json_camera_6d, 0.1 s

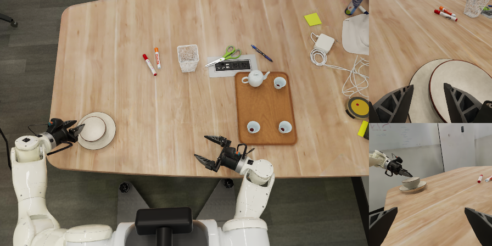R 75 103 1202, -89 -38 24, 45 -75 48, 89. L -461 8 1269, 46 -39 80, 87 38 -31, 41. Camera 1266, 0 -36 -93
{"right": {"position": [0.075, 0.103, 1.202], "rotation": [0.002, -0.536, -0.844, 0.450, -0.754, 0.479], "gripper": 0.089}, "left": {"position": [-0.461, 0.008, 1.269], "rotation": [0.179, -0.837, -0.517, 0.870, 0.380, -0.313], "gripper": 0.041}}

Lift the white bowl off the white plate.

{"right": {"position": [0.075, 0.103, 1.202], "rotation": [0.002, -0.536, -0.844, 0.450, -0.754, 0.479], "gripper": 0.089}, "left": {"position": [-0.449, 0.000, 1.293], "rotation": [0.174, -0.838, -0.517, 0.870, 0.376, -0.318], "gripper": 0.035}}
